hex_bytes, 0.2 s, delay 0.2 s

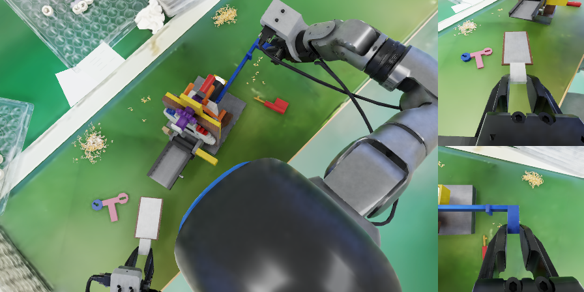R 106 652 332, -49 81 33, 54 -1 84, 16. L -151 707 -82, 11 55 83, 99 1 -13, 22. Camera 765, 0 98 19, 100 0 0

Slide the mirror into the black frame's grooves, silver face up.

800800800800800800FFF83577480B6A17FF882FFF
